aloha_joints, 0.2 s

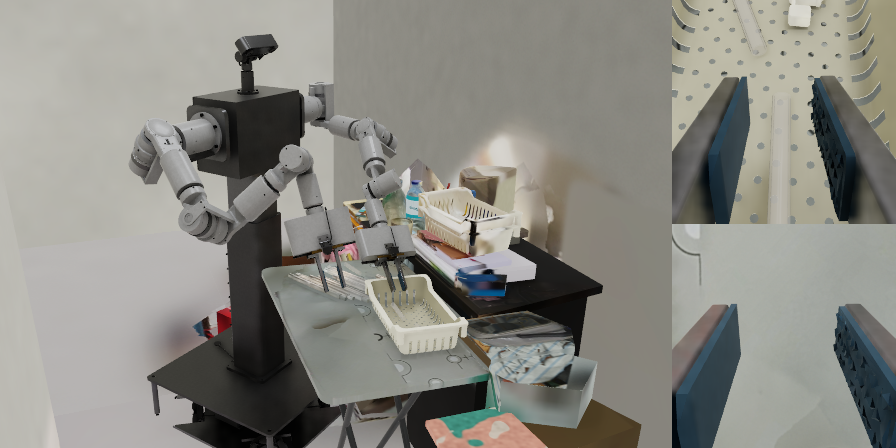R joints -36 73 61 -95 17 116 69, 564 -345 169, 45 -20 -87, -66 -73 -17, 34. L joints -2 112 54 -40 79 -10 138, 613 -105 83, 61 -50 -62, -62 -78 1, 24. Camera 1381 -1537 856, -53 78 -34, 83 56 0
[-0.027, 1.947, 0.949, -0.694, 1.376, -0.174, 2.408, 0.26, -0.632, 1.271, 1.069, -1.659, 0.305, 2.019, 1.203, 0.37]

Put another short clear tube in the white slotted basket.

[-0.064, 1.939, 0.917, -0.743, 1.514, -0.193, 2.276, 0.34, -0.632, 1.271, 1.069, -1.659, 0.305, 2.019, 1.203, 0.37]
